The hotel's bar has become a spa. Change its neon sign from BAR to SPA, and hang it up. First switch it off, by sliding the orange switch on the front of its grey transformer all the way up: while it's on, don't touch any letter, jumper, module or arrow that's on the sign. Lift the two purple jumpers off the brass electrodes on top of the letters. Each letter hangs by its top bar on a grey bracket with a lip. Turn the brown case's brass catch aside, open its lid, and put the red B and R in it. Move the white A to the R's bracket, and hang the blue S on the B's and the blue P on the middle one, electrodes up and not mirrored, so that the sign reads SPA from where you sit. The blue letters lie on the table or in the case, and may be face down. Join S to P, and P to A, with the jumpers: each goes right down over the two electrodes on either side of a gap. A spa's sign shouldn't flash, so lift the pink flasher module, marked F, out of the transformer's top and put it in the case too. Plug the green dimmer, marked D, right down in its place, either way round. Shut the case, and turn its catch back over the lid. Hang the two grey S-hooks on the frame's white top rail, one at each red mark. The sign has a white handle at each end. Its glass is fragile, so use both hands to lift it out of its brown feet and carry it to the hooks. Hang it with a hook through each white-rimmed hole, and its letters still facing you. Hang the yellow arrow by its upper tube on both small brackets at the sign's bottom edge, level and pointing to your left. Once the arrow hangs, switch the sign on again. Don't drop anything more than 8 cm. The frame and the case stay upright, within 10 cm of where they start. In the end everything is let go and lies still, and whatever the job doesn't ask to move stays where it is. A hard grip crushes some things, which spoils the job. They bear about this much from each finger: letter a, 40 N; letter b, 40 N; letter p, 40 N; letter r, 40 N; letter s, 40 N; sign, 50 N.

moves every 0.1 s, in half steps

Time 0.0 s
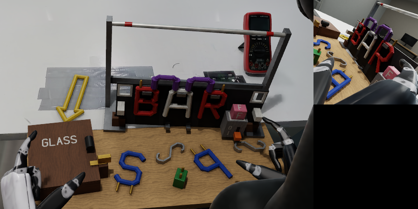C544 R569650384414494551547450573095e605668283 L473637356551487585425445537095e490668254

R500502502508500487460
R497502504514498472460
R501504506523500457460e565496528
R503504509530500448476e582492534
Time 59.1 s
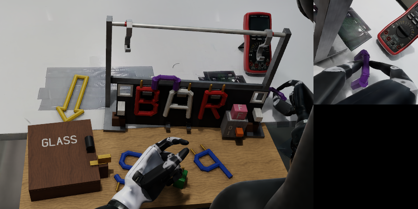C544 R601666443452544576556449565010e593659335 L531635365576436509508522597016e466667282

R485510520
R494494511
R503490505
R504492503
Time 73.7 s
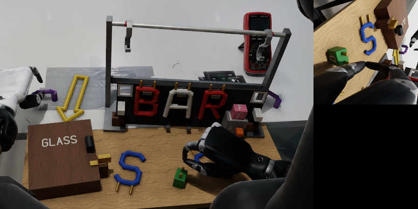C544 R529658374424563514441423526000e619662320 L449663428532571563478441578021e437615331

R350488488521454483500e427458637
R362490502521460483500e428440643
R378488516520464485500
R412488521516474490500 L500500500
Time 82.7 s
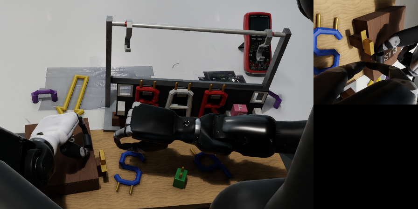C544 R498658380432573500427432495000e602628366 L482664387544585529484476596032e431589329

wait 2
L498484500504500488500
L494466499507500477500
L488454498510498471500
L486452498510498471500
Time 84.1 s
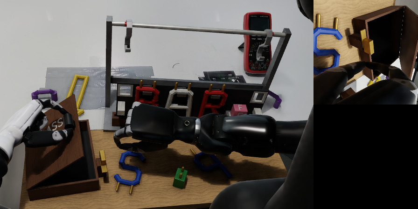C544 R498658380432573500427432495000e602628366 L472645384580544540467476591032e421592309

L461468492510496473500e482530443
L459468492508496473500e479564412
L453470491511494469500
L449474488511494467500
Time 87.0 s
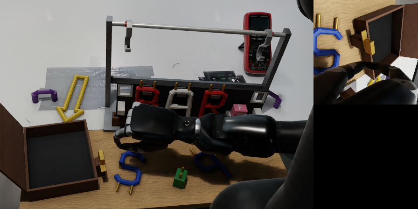C544 R498658380432573500427432495000e604628366 L433641373572444541450500587031e445654282

R522498501493514507500 L496502501500498500527
R546498505487528516500 L498500502500498500527
R598502509480542523500 L502498500500500500516
R638508512476552529500 L509498497502504500505e521516505
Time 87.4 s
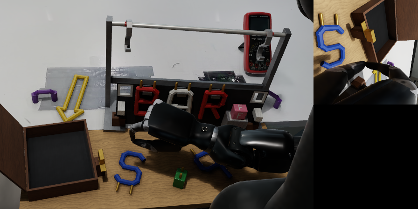C544 R509654383423563511438423514000e615634360 L431642374570444544448502586048e445654283

R667506517473554530500 L499504496e522518513
R678512514474552526500 L489508494502500498500
R680510515476550525500e624546371 L467522491
R678508514476548523500e609536365 L455532487
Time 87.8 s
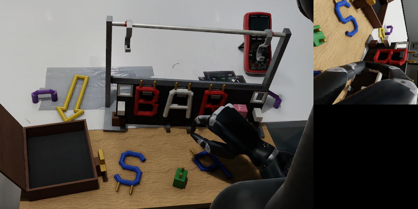C544 R540651388418549530465416542000e638642341 L428645372570443543449502586049e446654285

R678512512474548524500 L460502494485512518500e467470519
R676512510474548524500 L474466500471524532500e438446495
R672508511476552525500 L482434497469532548500
R668506511476552525500e547510378 L494430497465538561500
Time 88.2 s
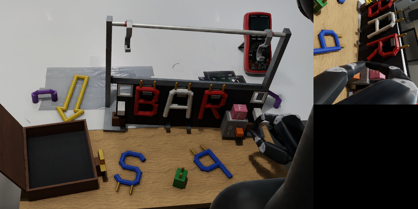C544 R574649393423539551500420561000e653644320 L424641372587469539462509592049e436644287

R637506504476548525500e521522388 L508438501468538568500
R611512498476546525500 L516440502475538571500
R564512493483532520500 L530452504483536574500
R537506495490522515500 L535454507491534575500
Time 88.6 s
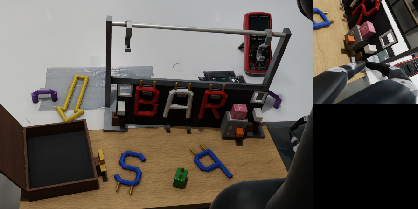C544 R592650394433537565526430566000e655647306 L428634373597514519479512597049e424626289

R515504496495510509500e478524468 L547462507501534577500
R505500497e480522473 L555466508509534576500
R499506494 L566474508515534575500e481436505
R499506496 L567478510521534574500e485444504
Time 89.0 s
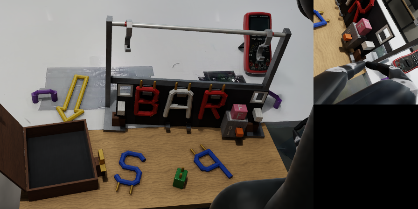C544 R594650394435535568532432566000e652650302 L442629375576565499501501600049e420613292

R498504498 L572486507528534573500
Re483516481 L577488510534532570500
Re477520478 L583494510539534564500
R500504498 L587496511541534561500
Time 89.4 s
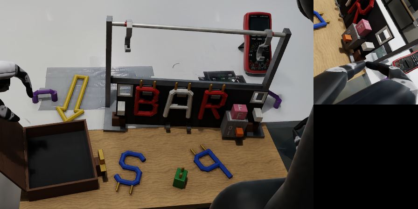C544 R594650394435535568532432566000e650652300 L457629377537593505528484595049e419610294

R500504498 L591500514546534557500
L597502514551536554500
Re477520480 L597506512551538548500
Re471522477 L599506513554538546500
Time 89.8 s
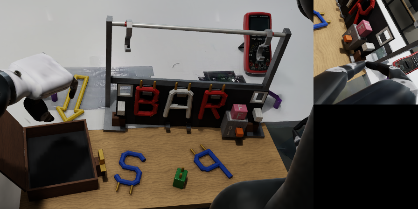C544 R594649394435535567532432566000e648653299 L474631380503594533558471576049e422615299

R500504500 L599510513554540544500
R500506500 L603512511555542540500
L599516513557540539500
Re472518482 L599518513557540537500e532544529
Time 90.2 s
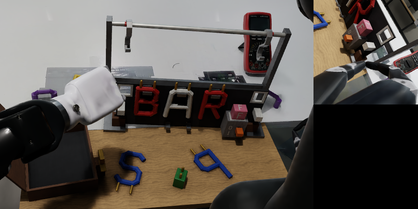C544 R594650394435535567532432566000e646655298 L490633383491575565583469547049e427625305

Re467522479 L595524512554540534500e528534526
L591524514553540536500
L592518518557538535500
L592518520558538531500
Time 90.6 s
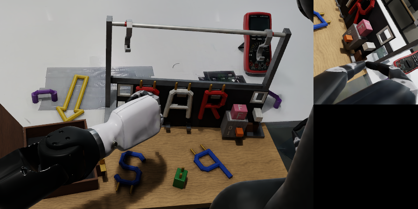C544 R594650394435535567533432566000e642657295 L511638386500536593599486506049e435633312

Re472516486 L600522521550536528500e539518550
Re468520483 L605528526545530525500e547512564
L628526535530518515500
L648530540510506501500
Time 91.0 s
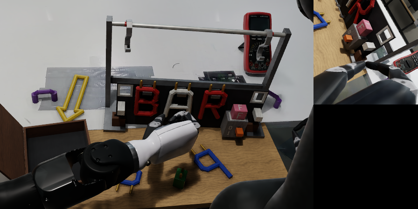C544 R594650394435534567532432566000e639659294 L533646391513515598599502487049e447639322

L658528542505500497500
Re473514488 L653526545507500495500e634528577
Re470516487 L629524543505500497500e616510564
L607518544506498499500
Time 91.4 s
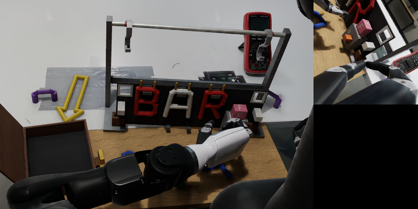C544 R594650394435535567532432566000e636661292 L560655398514515598599502485049e470645335

L571506537507496497500
L550504528
Re481510493 L522494517e522490517
Re481508493 L506488511e506488513
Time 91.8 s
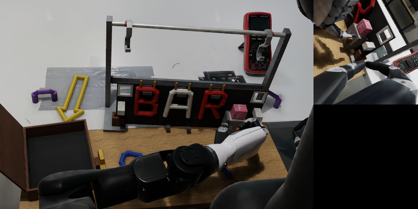C544 R594650394435535567532432566000e635661292 L568658402514515598599502486049e480646339

L499484508
L495484509
L495484509
L495486509
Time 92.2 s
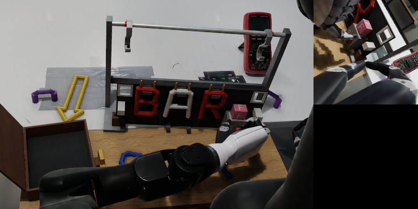C544 R594650394435535567532432566000e634662292 L569657402514514598599501486049e480645339

L495490505
L497492504
L497496504
hold
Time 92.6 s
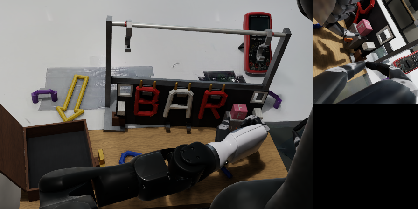C544 R594650394435535567532432566000e634662292 L568656403513513598599501487049e480645340

hold
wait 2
L500500512502502502492
L501502520504502503492
L503502523
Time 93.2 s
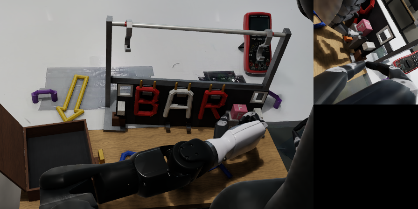C544 R594650394435535567532432566000e634662292 L567656406512511599599502488047e480644340

L504502517502502502500
L508500511
L508500511
L508500511
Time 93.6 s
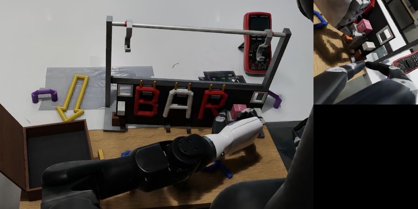C544 R594650394435535567532432566000e634662292 L567656409512510599599503487047e481643341

L508500511
L509500507
L510500501
L510500498
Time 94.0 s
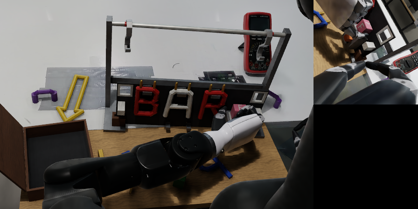C544 R594650394435535567532432566000e634662292 L567656411512510599599504487047e482642342

L509500495
L509502495
L509500495
L507502495e501494506
L505500497
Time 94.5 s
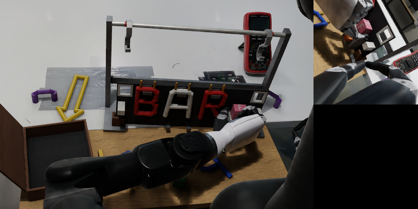C544 R594650394435535567532432566000e634662292 L568656410514510599599503486047e482642343

hold
hold
hold
L498502500500498500460
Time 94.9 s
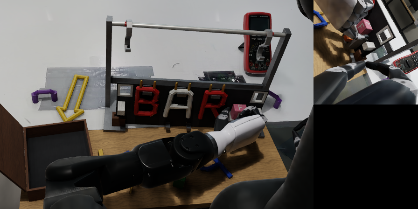C544 R594650394435535567532432566000e634662292 L569656410514510598599503486039e482642343

L500502500500498500460
L500502500500500500472
L500502500500500500472
L500502500500500500472
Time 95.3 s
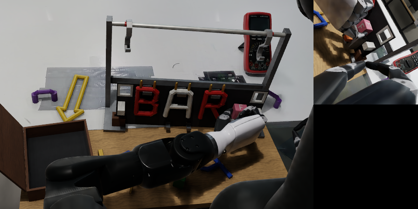C544 R594650394435535567532432566000e634662292 L569656410514510599599503486032e482642343

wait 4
L498488500
L498476498
L498466500
L498458500
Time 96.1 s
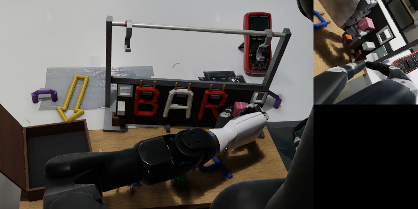C544 R594650394435535567532432566000e634662292 L569653410514511598599503486032e481641343

L485464490496490487490
L472472482491480476490
L448482466483472463490
L432488457478464454490
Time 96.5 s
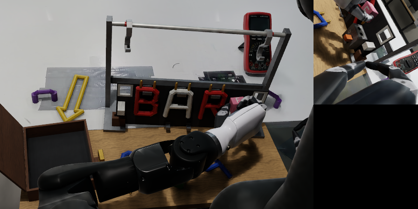C544 R594650394435535567532432566000e634662292 L563647406501517599599484501032e479645339

L409490460475460450490
L399494461475460448490
L381498468475458448490
L375504471475458448490
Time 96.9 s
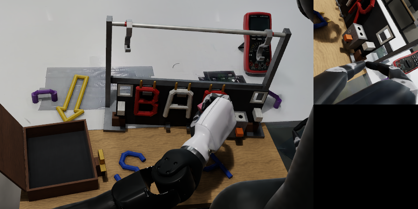C544 R594650394435535567532432566000e634662292 L546645400486534593586457528032e475656326

L368508476475458448490
L364512480475458450490
L359514485477458450490
L356516487477456450490e502532421
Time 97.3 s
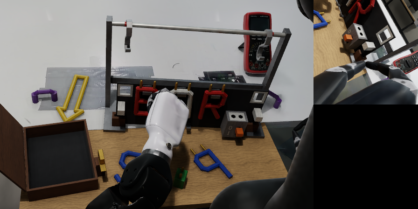C544 R594650394435535567532432566000e634662292 L518647396478558578550438561032e471662311

L356520489477456450490e515532429
L362524490477456448490
L372526493477456450490
L375526498477456450490e534514487
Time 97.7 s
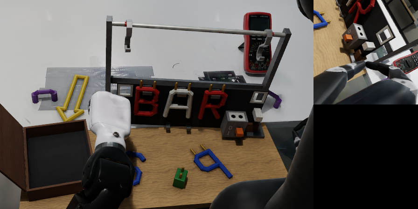C544 R594650394435535567532432566000e634662292 L492652395482578560507440580032e473666302

L387526501477458450490e550514501
L401530501477458448490
L423526503480462455490
L439518505486466461490e545498537
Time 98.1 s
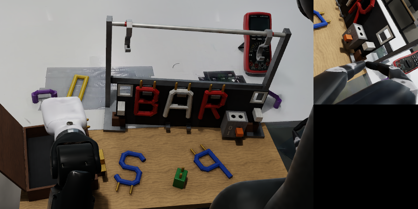C544 R594650394435535567532432566000e634662292 L473659395495590543468458585032e479667304

L465512505490476472490e554500534
L483510504493484479490
L491502503497492491490
L493498503e515500508
